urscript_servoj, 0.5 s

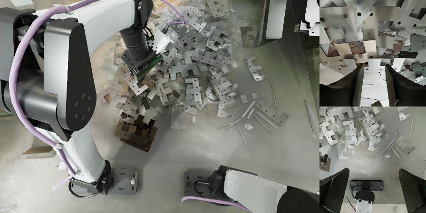R joints -11 85 110 -88 -5 -9, 268 -213 316, 47 0 -89, -1 -100 0, 87. L joints -13 114 86 -62 7 39, 334 92 55, -3 -12 -99, -78 -61 10, 36. Camera 51 -7 564, 32 4 -95, 4 -100 -2
servoj([-0.1894, 1.4800, 1.9251, -1.5413, -0.0850, -0.1605]) # right
rq_move(0) # right
servoj([-0.2290, 1.9894, 1.4928, -1.0757, 0.1276, 0.6729]) # left
rq_move(149) # left

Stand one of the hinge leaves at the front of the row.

servoj([-0.2328, 1.9925, 1.4580, -1.0296, 0.1298, 0.6502]) # left
rq_move(151) # left
